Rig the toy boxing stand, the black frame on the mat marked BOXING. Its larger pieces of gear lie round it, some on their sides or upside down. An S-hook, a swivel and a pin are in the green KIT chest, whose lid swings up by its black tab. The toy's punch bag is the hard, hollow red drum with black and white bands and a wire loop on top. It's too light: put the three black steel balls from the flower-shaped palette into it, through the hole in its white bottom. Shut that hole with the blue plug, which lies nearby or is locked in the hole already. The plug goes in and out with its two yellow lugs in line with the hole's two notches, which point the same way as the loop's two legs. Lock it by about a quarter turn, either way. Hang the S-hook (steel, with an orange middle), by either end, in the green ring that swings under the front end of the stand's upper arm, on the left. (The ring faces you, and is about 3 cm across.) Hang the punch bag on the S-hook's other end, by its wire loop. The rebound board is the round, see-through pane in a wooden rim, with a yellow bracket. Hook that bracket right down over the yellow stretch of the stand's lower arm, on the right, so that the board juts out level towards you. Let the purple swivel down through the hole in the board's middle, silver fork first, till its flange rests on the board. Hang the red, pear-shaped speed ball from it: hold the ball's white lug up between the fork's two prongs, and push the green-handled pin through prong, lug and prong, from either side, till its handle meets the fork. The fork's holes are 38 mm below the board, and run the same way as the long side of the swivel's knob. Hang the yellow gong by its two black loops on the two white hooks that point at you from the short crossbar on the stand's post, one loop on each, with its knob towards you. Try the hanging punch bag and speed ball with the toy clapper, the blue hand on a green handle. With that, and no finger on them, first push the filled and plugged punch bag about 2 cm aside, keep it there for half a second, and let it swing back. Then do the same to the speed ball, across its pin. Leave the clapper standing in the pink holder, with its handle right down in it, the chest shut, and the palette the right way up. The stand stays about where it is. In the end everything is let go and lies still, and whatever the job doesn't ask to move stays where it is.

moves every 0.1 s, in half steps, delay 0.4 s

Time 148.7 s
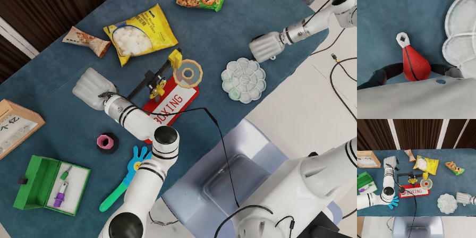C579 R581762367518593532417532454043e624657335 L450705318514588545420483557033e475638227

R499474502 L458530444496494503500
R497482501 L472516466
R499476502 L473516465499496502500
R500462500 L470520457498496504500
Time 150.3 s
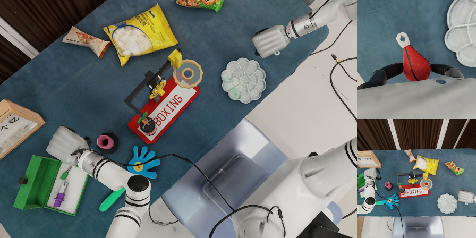C579 R581751367518593532417532454043e625646335 L425725281505591541413484546033e466646205

L464526436496494503500
L476514462
L481516462497498501500
L476520453497496501500
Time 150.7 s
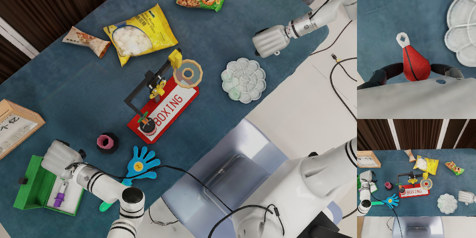C579 R581751367518593532417532454043e625646335 L420729272504592539412485544033e465647200

L467526435496494503500
L479514461
L482516460497498501500e502502487
L477520451497496501500e501504485
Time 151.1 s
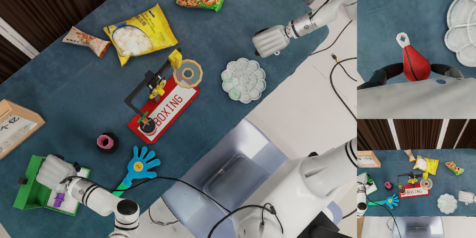C579 R581751367518593532417532454043e625646335 L414733262502592538410485542033e465649194

L467524435495494502500
L479514461
L483514461497498501500
L478520449497498501500
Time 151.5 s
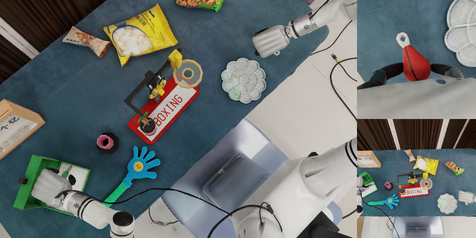C579 R581751367518593532417532454043e625646335 L410738252500593537409485539033e465651190

L472524438496496500500
L484516459
L488512470497498501500
L486512469
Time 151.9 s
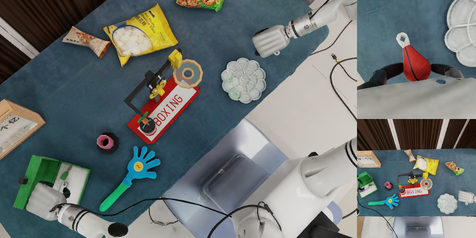C579 R581751367518593532417532454043e625646335 L405741242498593536408485536033e466652186

L486512469497498501500
L490510475
L493508483
L494506484
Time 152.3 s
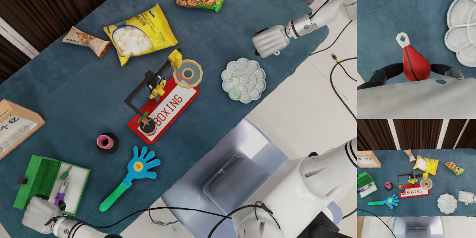C579 R581751367518593532417532454043e625646335 L401744233497594534407485534033e467654182

L495506487497500501500
L496506489
L496506489
L495504487500498500500
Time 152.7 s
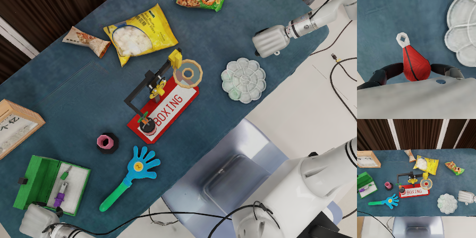C579 R581751367518593532417532454043e625646335 L399746228497594533407485533033e467655180

L496504489
L497502496
hold
hold
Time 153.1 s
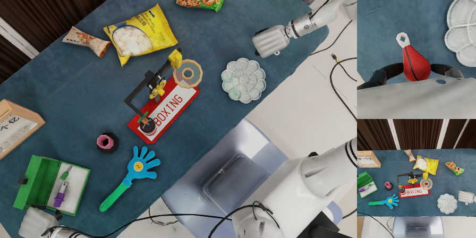C579 R581751367518593532417532454043e625646335 L398747226496595532407485533033e468656180

hold
R501500503499504502490
R501502503499510502490
R505504504499522506490
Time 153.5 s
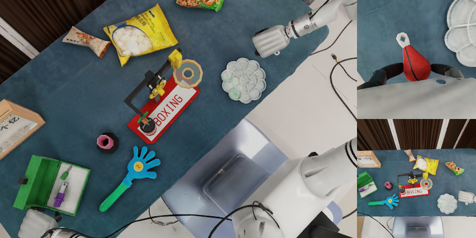C579 R581751367518593532417532454043e625646335 L397748225496595532406485532033e468656179

R506502505500530509490
R512504508500536509490
R511504510499538511490
R511504510499538511490
R511504510500538509490
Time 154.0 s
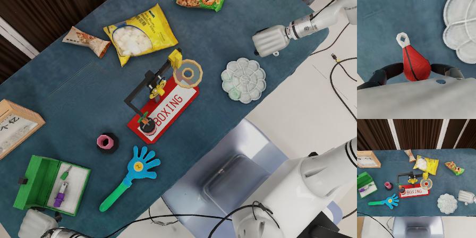C579 R581751368518594530412529463043e628645335 L397748225496595532406485532033e468656179

R511504510498540508490
R510504511497540507490
R510506511497540507490
R511506510497540507490
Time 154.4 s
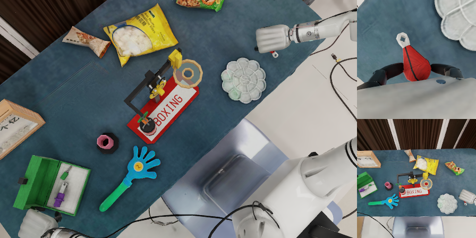C579 R583752369519595526404523487043e636645332 L397748225496595532406485532033e468656179

R509510504495538506490
R506508505493536505490
R505508504493532505490
R505508504495530506490
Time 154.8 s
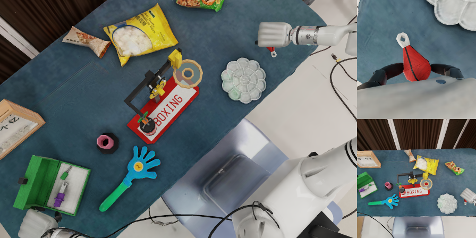C579 R585753372521596521403518513043e644647329 L397748225496595532406485532033e468656179

R504508500495530506490
R504508502493530505490
R503508504493532505490
R503506504496532505490
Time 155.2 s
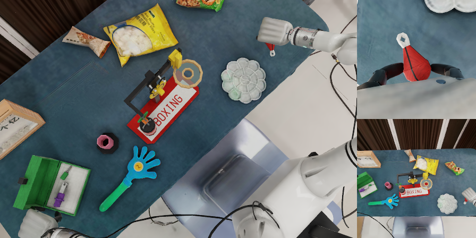C579 R586754374523596515407517534043e649652325 L397748225496595532406485532033e468656179

R504508502495534502490
R504506502496536500490
R501504503496536500490
R504506502494538499490
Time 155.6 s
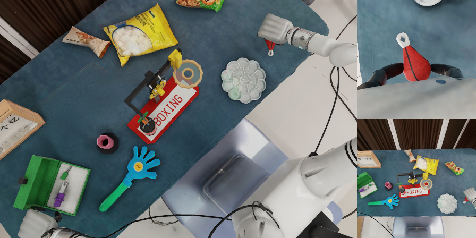C579 R587755375523597508416515552043e646653327 L397748225496595532406485532033e468656179

R504504502494538499490
R501504498493538497490
R501502498493536497490
R500502500493536497490
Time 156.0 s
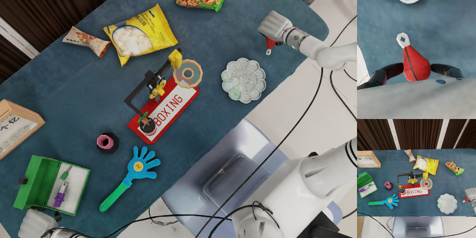C579 R588756376524597499432517571043e638653331 L397748225496595532406485532033e468656179

R502500501492538494490
R499498497491538496490
R499506497493530497490
R499514497495522497490
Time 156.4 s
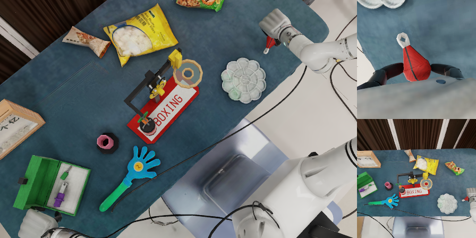C579 R589756376525596488453523585043e628653334 L397748225496595532406485532033e468656179

R498520495497512501490
R497518496
R501518498
R503518499
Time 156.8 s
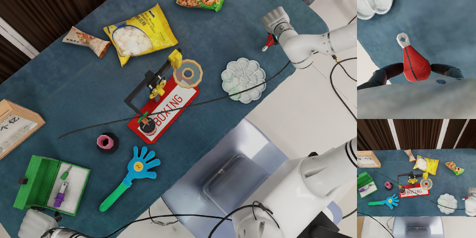C579 R590757377525594478475528593043e619654336 L397748225496595532406485532032e468656179

R504516497
R504514497
R504514497
R504510497
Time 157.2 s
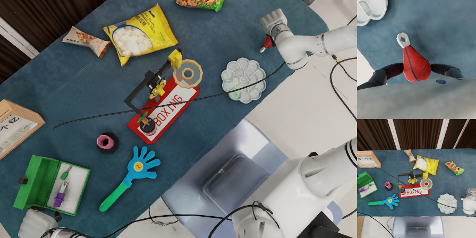C579 R589760377524594477478529593043e617657335 L397748225496595532406485532032e468656179

R504506497
R503504499
R504504497
R504504497
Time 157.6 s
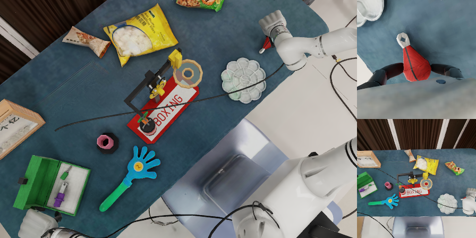C579 R589762377524594477478529593043e617659335 L397748225496595532406485532032e468656179

hold
hold
hold
hold
R500500500498500499531 L499506502
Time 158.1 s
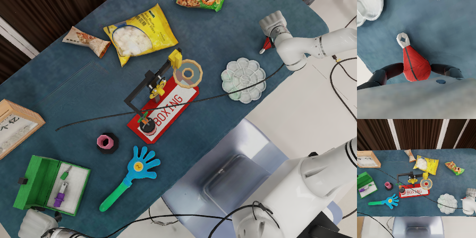C579 R589762377524594477478529593043e617659335 L397748225496595532406485532032e468656179

R500500500498500499531 L498514504499502497500
R500500500500500500520 L500532509501502494500
R499498502503500499506 L497546510503502493500
R497492501 L501550512501502494500
R493488501 L502546510500502496500
R491470509 L502536514
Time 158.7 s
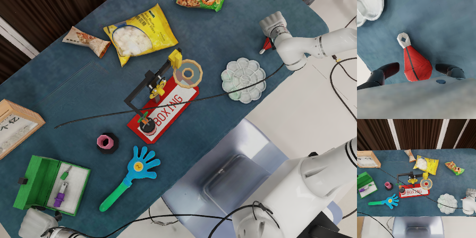C579 R590763376524594476478530593059e617659335 L397749225497595532406486532032e468657180

R489456514 L504532511
R488460512508494502509 L505520509
R492470507514488502509 L504512506
R502484501520482501506 L501504503
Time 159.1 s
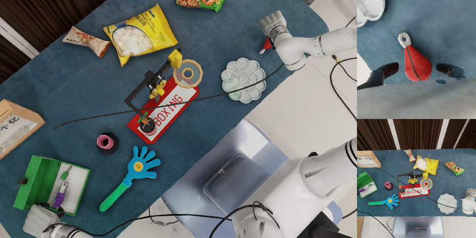C579 R589761376524594476478529593062e617658335 L396758227501594534406489533032e469665183

R510492503526480501500
R508496497526476501500
R505496494526476501500
R506494496528476502500 L500500500500500500470
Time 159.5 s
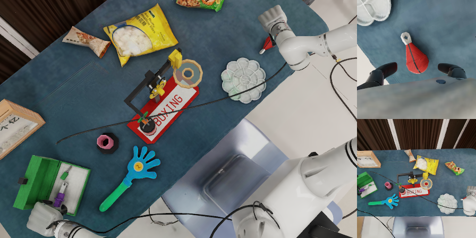C579 R587754378524596484472522593067e618655336 L397762229501594534406489533032e471669185

R505494494528476502500 L500500500500500500470
R505494494525478503500 L500500500500500500490
R503494493524478505500 L500500500500500500490
R506494496527476504500 L500500500500500500490
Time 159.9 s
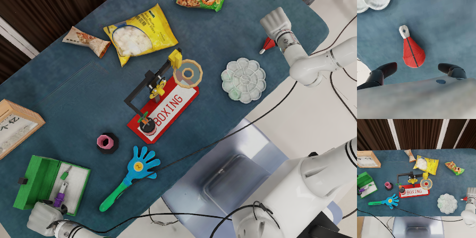C579 R588753378523597507457504590067e623660334 L397762229501594534406489533023e471669185

R505494494527476504500
R503492493527476504500
R503492493525476503500
R503490493525476503500 L500484500
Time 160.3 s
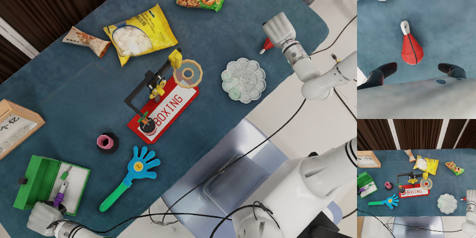C579 R589751377518595526444488582067e628667331 L397762229501594534406489533014e471669185

R503490493524476505500 L499470502
R501494494514486502500 L493472497
R500498496 L491472496
L495474497
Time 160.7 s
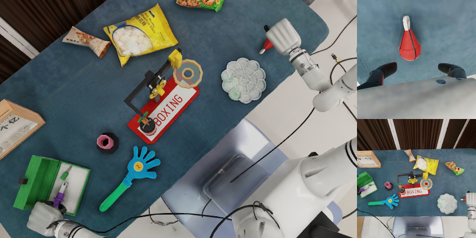C579 R590749376508587548430470565067e632675327 L397762229502594534406490534014e471669185

L493472497
L495478497
L495482497
L494480499
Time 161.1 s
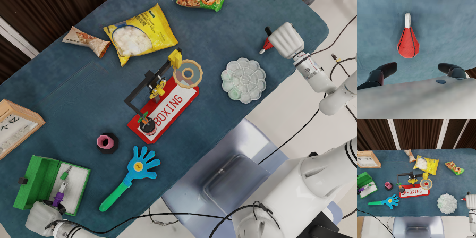C579 R590748375502583556426464556068e633679324 L398758229502594533407490534014e469665183

L494480499
L495482497
L495488497
L493492497
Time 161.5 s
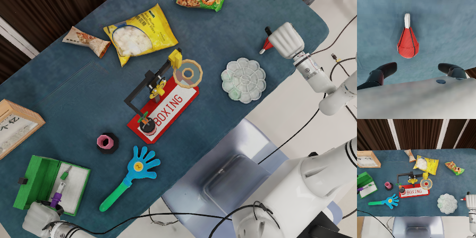C579 R590748375502583556426464556068e633679324 L397754229502594533407490534014e468661182

L495496497
L496496498
L496496498
L496496498
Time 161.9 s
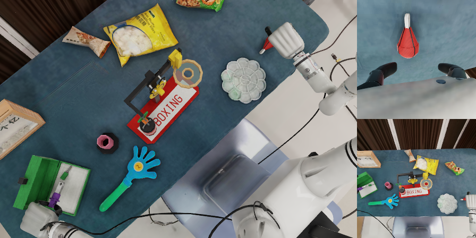C579 R590748375502583556426464556068e633679324 L397752229502594534407490534014e468659182

L496498498
hold
hold
hold
hold
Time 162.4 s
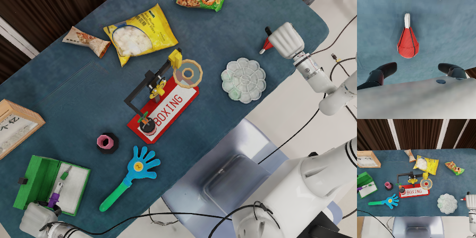C579 R590748375502583556426464556068e633679324 L397751229502594534406490534014e468658182

L506498501499504502490
L513494502498508504490
L527490504495520506490
L536486504490530511490
L542484505489534513490
L546482507490534515490
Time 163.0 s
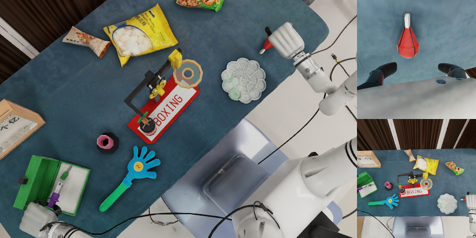C579 R590748375502583556426464556068e633679324 L397751229501594534407489535014e468658181

L550482506491534518490
L554482508491534518490
L555484511490532520490
L557484514490530522490
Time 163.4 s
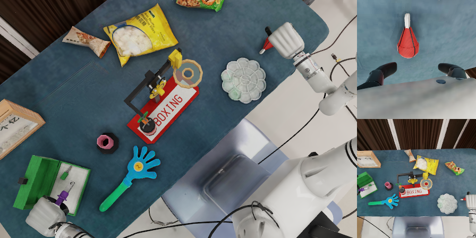C579 R590748375502583556426464556068e633679324 L405748231500596529417484553014e468656177

L562486519490528522490
L563486521490528522490
L566486525489526523490
L567488526489524523490
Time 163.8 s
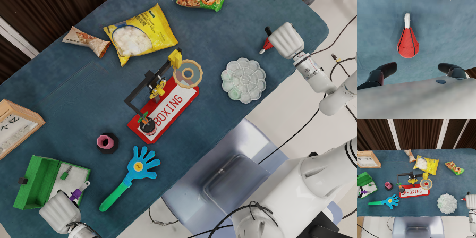C579 R590748375502583556426464556068e633679324 L416744234492597523435478572014e469654174

L569490531490522522490
L569490536489522523490
L549492528494514513490
L546492529492512512490
